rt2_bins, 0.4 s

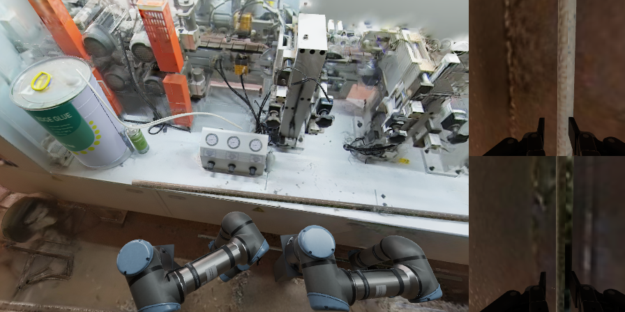R 14 -819 28, 52 -13 -84, -82 20 -54, 30. L 191 -112 27, 52 -13 -85, -82 20 -53, 31. Camera -181 -18 1687, 53 -3 -85, -8 -100 -1

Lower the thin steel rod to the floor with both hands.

0 143 124 129 124 113 128 165 143 125 128 124 114 128 165
